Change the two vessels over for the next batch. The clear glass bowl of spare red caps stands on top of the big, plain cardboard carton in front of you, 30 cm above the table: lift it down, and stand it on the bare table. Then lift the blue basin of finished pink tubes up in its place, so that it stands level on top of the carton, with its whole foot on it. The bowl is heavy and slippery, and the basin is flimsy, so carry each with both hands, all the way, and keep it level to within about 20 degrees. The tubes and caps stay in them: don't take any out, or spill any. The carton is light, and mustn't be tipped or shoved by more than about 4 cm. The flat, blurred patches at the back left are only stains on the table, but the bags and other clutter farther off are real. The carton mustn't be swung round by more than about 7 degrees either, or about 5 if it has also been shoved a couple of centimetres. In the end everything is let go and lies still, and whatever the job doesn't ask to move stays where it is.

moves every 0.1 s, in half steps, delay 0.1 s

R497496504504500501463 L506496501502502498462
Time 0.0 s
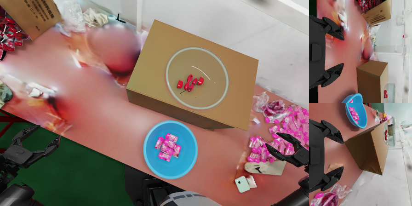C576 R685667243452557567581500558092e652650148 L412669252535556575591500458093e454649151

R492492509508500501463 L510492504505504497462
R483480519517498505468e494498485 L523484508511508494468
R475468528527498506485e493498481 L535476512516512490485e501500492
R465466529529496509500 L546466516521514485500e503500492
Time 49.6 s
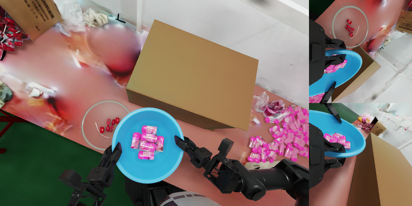C576 R551659245448566555583555512017e671626196 L483657236527557578581442514018e460624106

R489410553506492501490e491476543 L492420525502492502490
R502408553506494501490e496472536 L503420531
R506408550 L507418534501498504490e439488549
R513408547 L513416534e438488559
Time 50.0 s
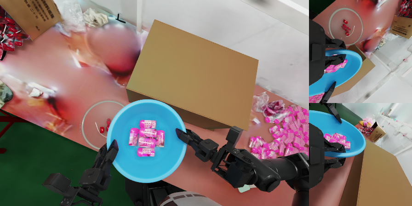C576 R551643253445565552582555516017e670620205 L483641241523557579580443518018e449619112

R517406545504498501490 L517416533504498503490
R521420546 L523430536
R524432551 L524442540
R518456537 L520464529
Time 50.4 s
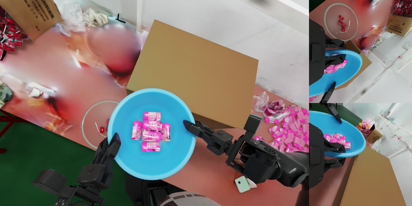C576 R554628262444565552581555518017e671613209 L487626248522556580580443519018e438616124

R512472526 L513480518
R506486515 L507494507
R503492509 L504500503
R501496504
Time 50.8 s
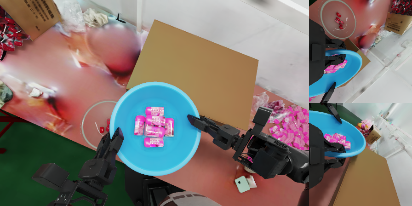C576 R556625264444565552581555518017e671610210 L488623251522556580580443518018e433613130

R501496504
R501496504
R501496504
R499496504
R499496504
R499496504
R499496504
R506494513 L507498507
R513492522 L514496516
R518490527 L519494521
R514490525 L517496519
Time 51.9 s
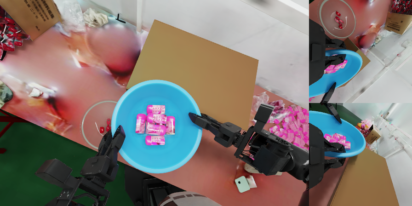C576 R558625267444565552581555518017e672609209 L490623254522556580580443518018e431611134

R514492525 L517496519
R516494527 L517498521500500500490
R518494527 L519498521
R518494527 L521500522
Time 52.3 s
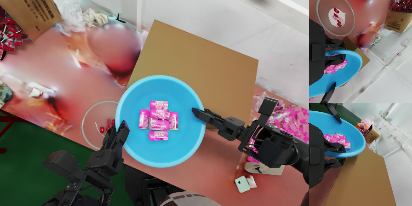C576 R561624272444564552581555519017e673607208 L493622258521556580580443518018e428606142

R518494527 L521498522
R518494527 L519498521
R518496527 L519500523
R518496525 L519500523
